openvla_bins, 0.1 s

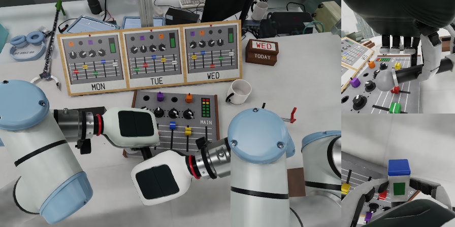R -43 211 577, -12 17 98, -92 35 -18, 31, tips 26 106 205, 30 151 206, 11 102 144, -14 105 142, -31 108 141. L -90 115 629, 1 47 88, 93 -34 17, 29, tips -29 97 211, -32 141 212, -14 98 148, 10 103 143, 26 109 141. Camera 779, 0 -46 -89

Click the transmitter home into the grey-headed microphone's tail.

128 129 128 128 128 128 0 128 128 128 128 128 128 128 128 128 128 128 128 128 128 128 128 127 128 128 128 127 0 128 128 128 128 128 128 128 128 128 128 128 128 128 128 128
